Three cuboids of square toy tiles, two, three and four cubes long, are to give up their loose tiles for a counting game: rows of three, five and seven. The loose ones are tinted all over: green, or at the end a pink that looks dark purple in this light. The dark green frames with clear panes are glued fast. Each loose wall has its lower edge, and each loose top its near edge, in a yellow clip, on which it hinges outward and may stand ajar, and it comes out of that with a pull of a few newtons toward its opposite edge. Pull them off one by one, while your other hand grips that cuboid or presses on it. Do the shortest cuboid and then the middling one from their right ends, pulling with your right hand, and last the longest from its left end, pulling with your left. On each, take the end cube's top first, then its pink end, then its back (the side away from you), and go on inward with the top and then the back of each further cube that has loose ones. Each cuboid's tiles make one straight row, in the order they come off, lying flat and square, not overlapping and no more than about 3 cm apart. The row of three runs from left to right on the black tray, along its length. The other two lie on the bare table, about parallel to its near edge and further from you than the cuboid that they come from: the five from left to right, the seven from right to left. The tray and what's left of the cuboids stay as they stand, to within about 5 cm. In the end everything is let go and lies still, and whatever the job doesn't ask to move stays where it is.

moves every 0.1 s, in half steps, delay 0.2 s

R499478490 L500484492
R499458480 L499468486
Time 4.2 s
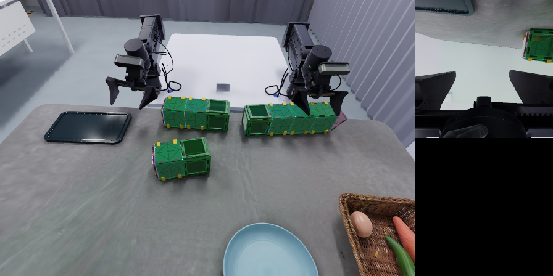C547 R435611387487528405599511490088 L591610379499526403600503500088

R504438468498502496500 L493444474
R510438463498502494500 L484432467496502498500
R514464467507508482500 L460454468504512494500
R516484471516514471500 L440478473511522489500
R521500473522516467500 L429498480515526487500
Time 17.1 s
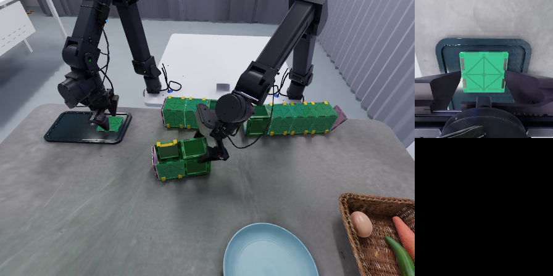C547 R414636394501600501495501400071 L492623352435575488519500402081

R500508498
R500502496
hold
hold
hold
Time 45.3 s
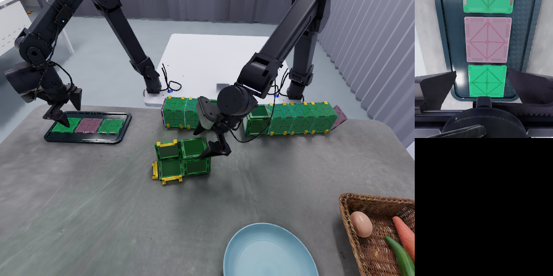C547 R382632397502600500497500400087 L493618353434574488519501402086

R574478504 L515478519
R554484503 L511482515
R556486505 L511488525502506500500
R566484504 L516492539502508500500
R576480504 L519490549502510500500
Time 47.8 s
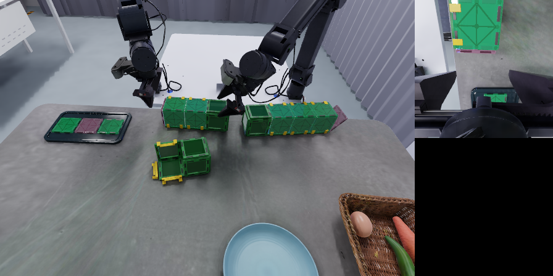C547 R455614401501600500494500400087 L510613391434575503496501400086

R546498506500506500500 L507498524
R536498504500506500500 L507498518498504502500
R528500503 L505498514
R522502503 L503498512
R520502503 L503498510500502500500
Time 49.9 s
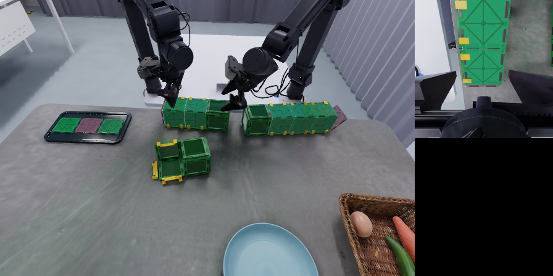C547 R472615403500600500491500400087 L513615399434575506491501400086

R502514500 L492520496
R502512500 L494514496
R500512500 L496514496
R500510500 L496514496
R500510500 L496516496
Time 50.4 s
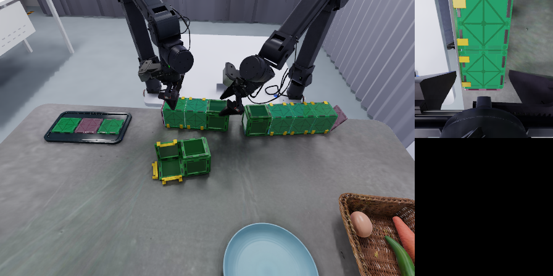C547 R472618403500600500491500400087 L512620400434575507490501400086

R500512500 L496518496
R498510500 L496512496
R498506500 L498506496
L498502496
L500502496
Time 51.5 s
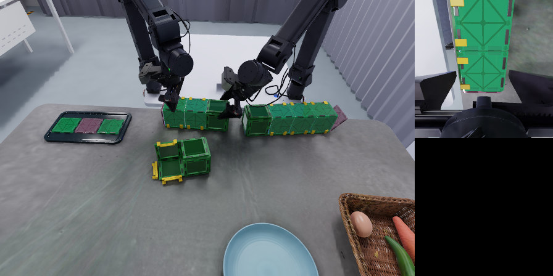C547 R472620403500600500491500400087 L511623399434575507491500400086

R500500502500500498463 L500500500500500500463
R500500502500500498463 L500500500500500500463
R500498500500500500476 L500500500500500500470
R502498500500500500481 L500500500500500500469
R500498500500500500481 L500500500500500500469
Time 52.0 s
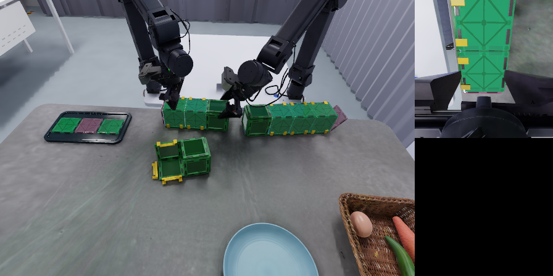C547 R472620403501600500491500400070 L511623399434575506491500400081

R500498500500500500481
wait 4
R500496496490500501490
R500492492482500501490
R499492480482502501490
R498494470486502501490
R498496462490502501490
R497494452492502500490
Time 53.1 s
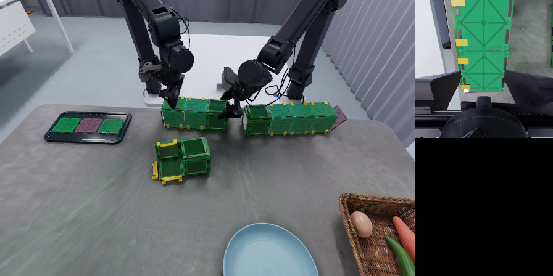C547 R472619403500600494492494400070 L511623399433574506492501400081

R498492456492502500490 L502500508
R498492464490500501490 L501502514504506500490
R490476464490500501490 L501502518506506500490
R484462459490500501490 L501502518506506500490
R467466442490500501490 L501502518506506500490
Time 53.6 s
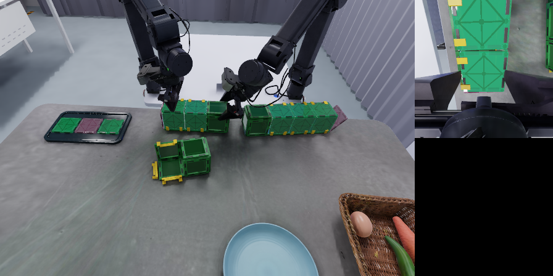C547 R471619399500600495492495400070 L511623397433575502495498400081

R453482438498498502490 L500500504
R445494445504494504490 L500498492
R464496464504494502490 L500498492
R466500462504494502490 L500500492
R460504454506494500490 L500500492
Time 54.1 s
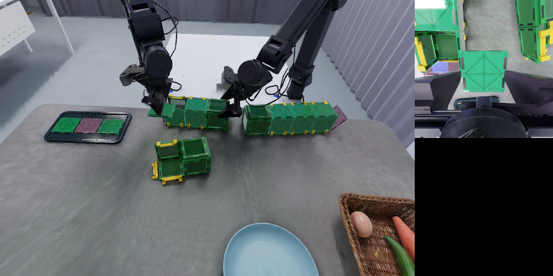C547 R463612385500600492491492401070 L511623400434575508489500401081

R449506443504494502490 L500500492
R462506460 L500500494
R464512460504494500490 L500500494
R458520454504496500490 L500500494
R451526445504496502490 L500500494
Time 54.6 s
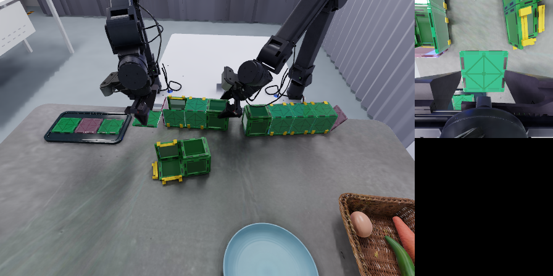C547 R454612375501600495494495400070 L511623400434575508491502400081

R466518460 L500500496
R476536469502496500490 L500500496
R477556473 L500500496
R474572467502498500490 L500500496
R483554473 L500500496
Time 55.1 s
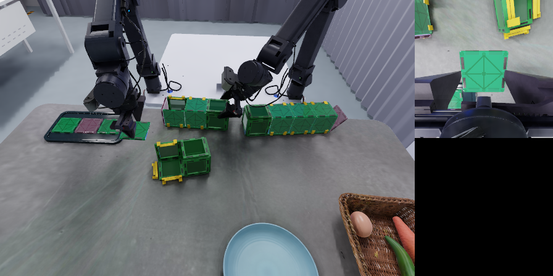C547 R446617367501600498495498400070 L511623400434574508491502400081

R487548479 L500500496
R487546483 L500500496
R487548485500498502490
R489540487
R491532488
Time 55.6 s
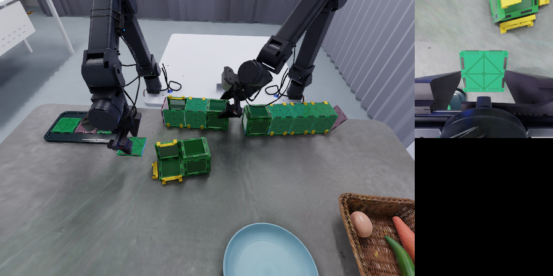C547 R442630361501600500496500400070 L511623400434574508491502400081

R492528492
R494526496
R494526498
R496524498
R496524498
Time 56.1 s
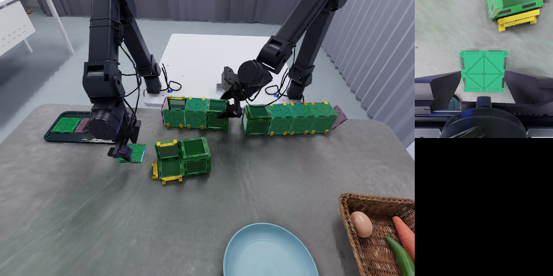C547 R441635360501600500497500400070 L511623400434574508491502400081

R496524498
R496520498
R496514498
R496510500
R496508500
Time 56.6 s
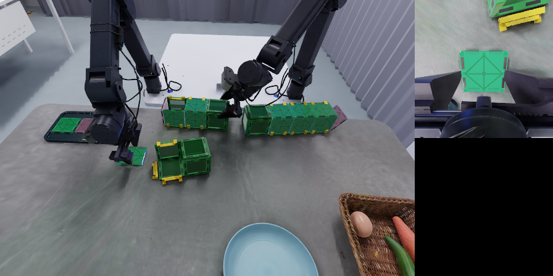C547 R441638360501600500497500400070 L511623400434575507491501400081

R496508500
R496506500
R496504500
hold
hold
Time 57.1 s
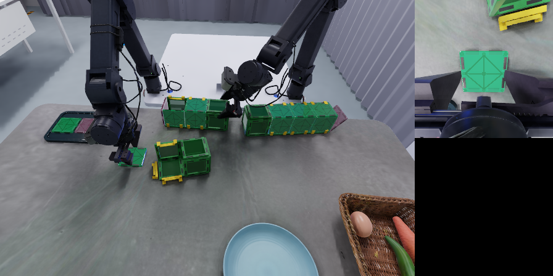C547 R440639360501600499497500400070 L511623400434575507491501400081

hold
hold
R500500500502500500518
R500500500502500500518
R500500500500500500514
hold
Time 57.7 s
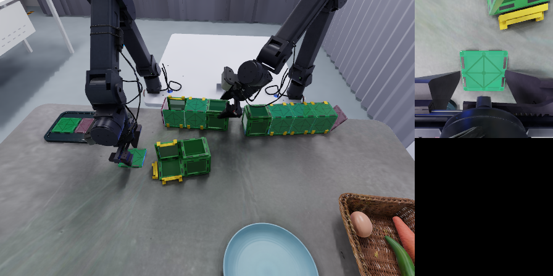C547 R440640359501600500497500400079 L511623400434575507491501400081

hold
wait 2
R502478502
R504458506
R522432531
R541418556502502500500
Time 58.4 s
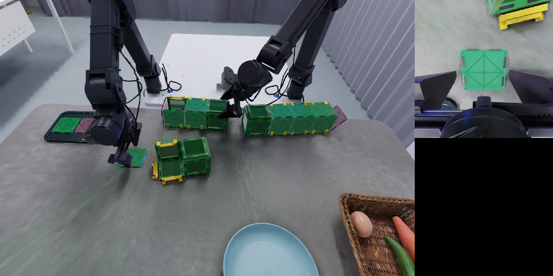C547 R440639360501600500497500400087 L511623400434575507491501400081

R554414573504504498500
R554418577504506498500
R548440574504508498500
R546458568504508500500
R544470566504506500500
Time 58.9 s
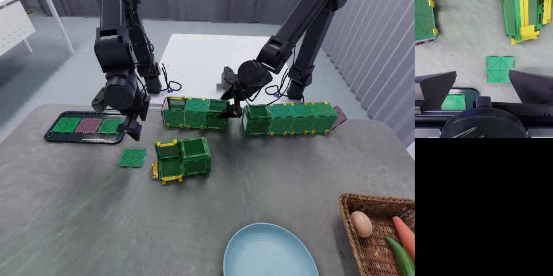C547 R450619371501600498497498400087 L511623400434575507491501400081

R528482541
R528494543502506500500
R537502554502506500500
R547500564
R532500542500506498500
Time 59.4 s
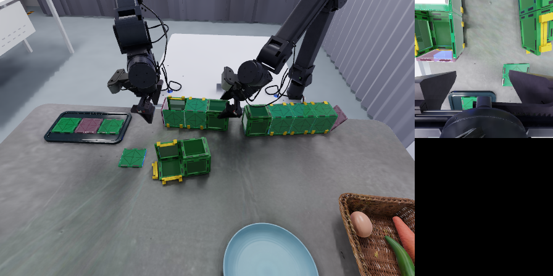C547 R458614384500600500495500400087 L511623400434575507491501400081

R524522535500506498500
R522546535500506498500
R501556524
R478554505
R454542500
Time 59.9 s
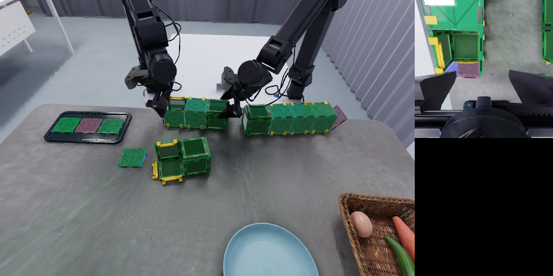C547 R464619394500600500493500400087 L511623400434575507491501400081

R440534505
R456520504
R469532512
R475542517
R481536517
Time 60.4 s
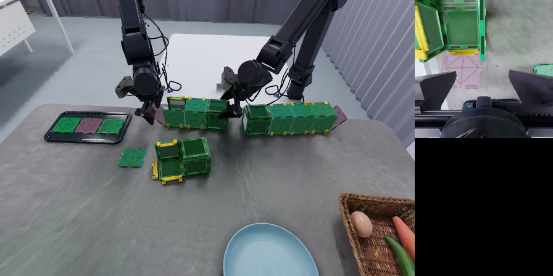C547 R453629396500600500490500401087 L511623400434575507491501400081

R493526516
R499522520
R501520520
R503510518
R505504518
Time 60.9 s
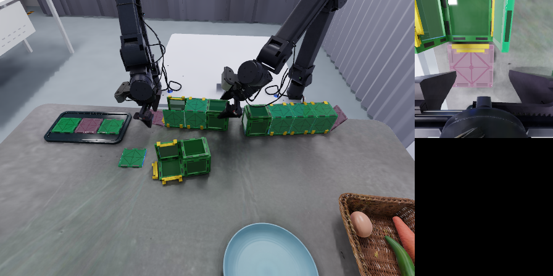C547 R450637401500600500491500400087 L511623400434575507491501400081

R505502518
R505502516
R505506512
R504510506
R504514504
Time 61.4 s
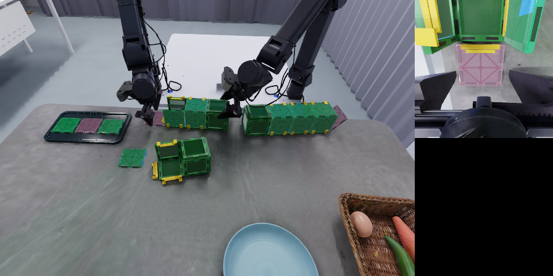C547 R450638405500600499492499400087 L511623400434575507491501400081

R504510502
R504504500
hold
hold
hold
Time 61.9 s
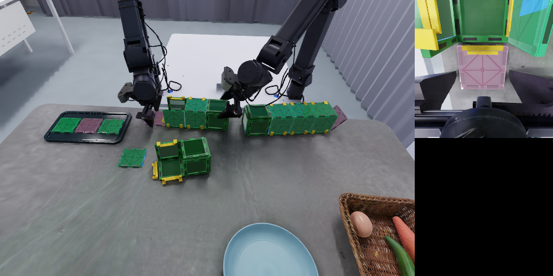C547 R450640405501600499492499400087 L511623400434575507491501400081

hold
R502498502502500500463
R502500502502500500463
R502500502502500500476
R502498500500500500481
R502498500500500500481
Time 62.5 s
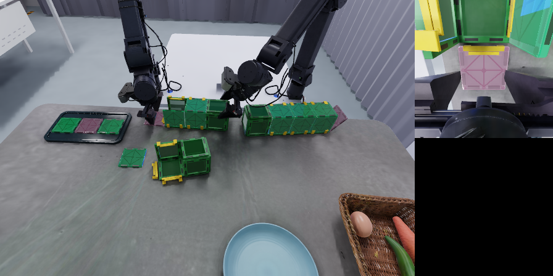C547 R450640406500600500492500400070 L511623399434575507491501400081

R502500500500500498481
R498496500500500508490
R494492500501500516490
R482490501501500516490
R470492504501500514490
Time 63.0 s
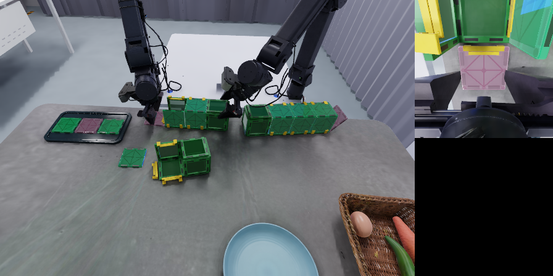C547 R450640406499600500492500400070 L511623399434575507491501400081

R458492504501500510490
R450494503501500510490
R456494504501498510490
R474494503500496508490
R482486497
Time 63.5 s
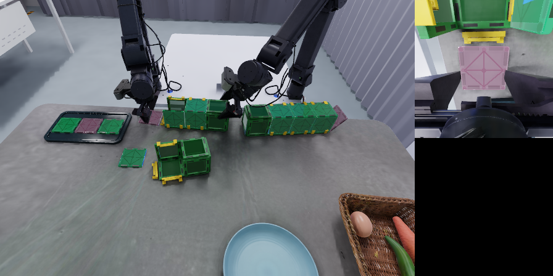C547 R445638406493600500490499401070 L511623399434575506492501400081

R481476489
R470480464500496502490
R461490444500496500490
R463498440500494498490
R465498436498492496490
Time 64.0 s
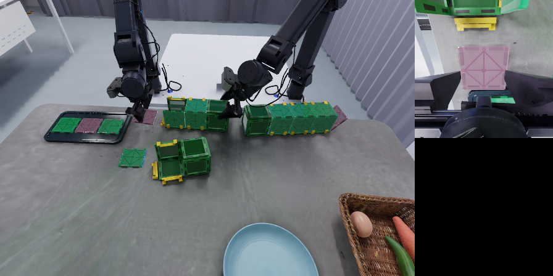C547 R440635402492600501490500400070 L511623399434575506492501400081

R462496434498492498490
R462496434498494498490
R462498434500494498490
R460500434500494498490
R463500436500494498490
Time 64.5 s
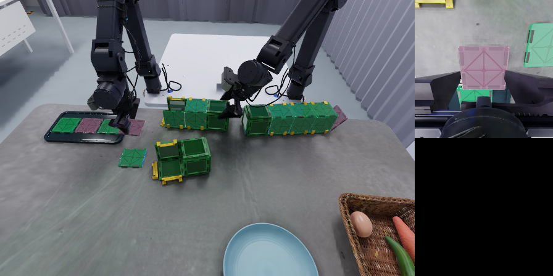C547 R432634386495600500492500400070 L511623399434575506492501400081

R463498438500494496490
R461498438500494496490
R463500442
R476502465
R481506475502496498490
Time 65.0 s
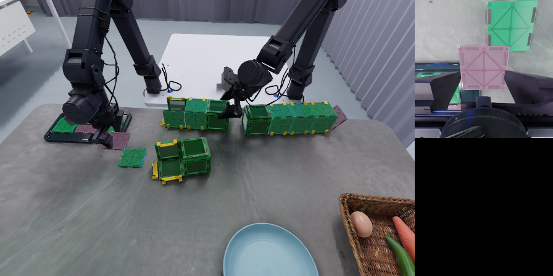C547 R423634370499600499494498400070 L511623399434575506492501400081

R481510473
R478512471
R483510475
R485508483502496500490
R489512491
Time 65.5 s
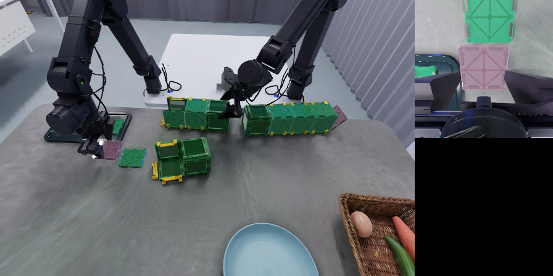C547 R419635362501600499496499400070 L511623399434575506491501400081

R494518496
R496520498
R494520498
R494520496
R494516496
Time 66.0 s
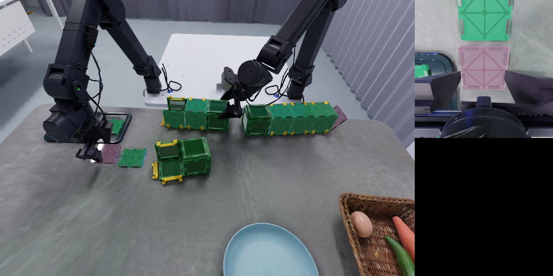C547 R418638360501600500497500400070 L511623399434575506491501400081

R494512498
R496508500
R496506502
R496506502
R496504500
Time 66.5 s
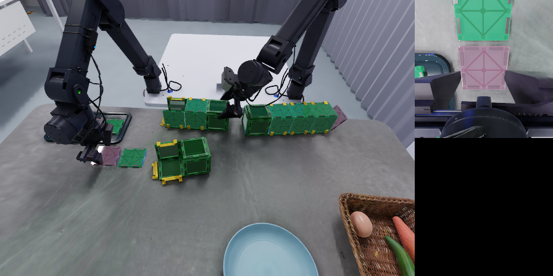C547 R418639360501600500497500400070 L511623399434575506491501400081

R496504500
R496502500
hold
hold
hold
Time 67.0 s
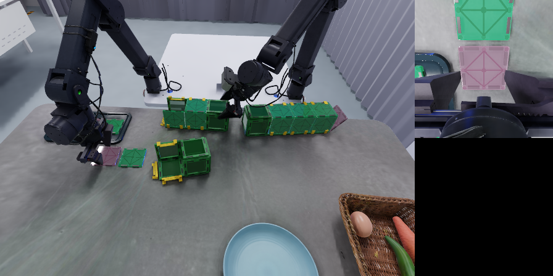C547 R418640360501600500497500400070 L511623399434575506491501400081

hold
hold
R500500500500500500519
R500500500500500500519
R500500500500500500514
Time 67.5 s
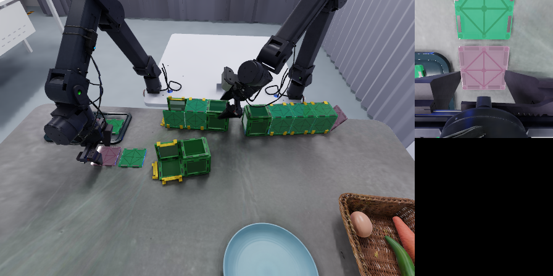C547 R417640360501600500497500400070 L511623399434575506491501400081

hold
hold
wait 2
R502482502
R506462506
R521456517500484500500
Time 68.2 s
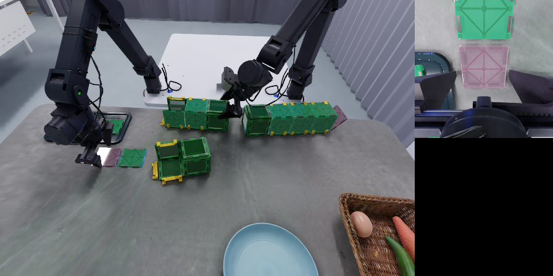C547 R417640360501600500498500400087 L511623399434575506491501400081

R534458528500468500500
R544466536500458500500
R546470540500456500500
R548470540500456500500
R548472540500456500500
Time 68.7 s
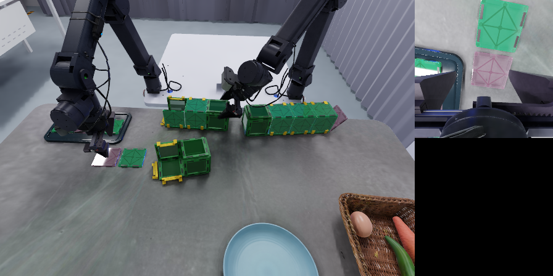C547 R422632364501600500513500401087 L511623399434575507491501400081

R546472540500456500500
R546472540500456500500
R546470540500456500500
R546470542500456500500
R546472542500456500500
